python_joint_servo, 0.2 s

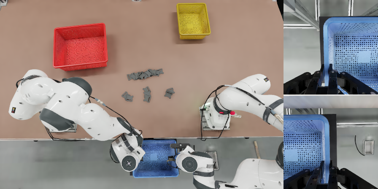R joints 26 -56 128 -137 85 139 85, -328 -257 -65, 2 -1 -100, 1 -100 1, 13. L joints -104 46 -19 -113 32 155 -147, -331 35 -63, -1 -1 -100, 1 -100 1, 12. Camera -249 -21 1128, 30 0 -95, -1 -100 0
right.servo_j([0.456, -0.983, 2.227, -2.383, 1.485, 2.433, 1.478])
right.gripper.move(0.013)
left.servo_j([-1.817, 0.808, -0.324, -1.966, 0.560, 2.698, -2.563])
left.gripper.move(0.012)

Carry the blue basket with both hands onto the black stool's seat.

right.servo_j([0.425, -0.998, 2.261, -2.398, 1.570, 2.452, 1.386])
right.gripper.move(0.000)
left.servo_j([-1.814, 0.840, -0.303, -1.966, 0.561, 2.720, -2.551])
left.gripper.move(0.000)
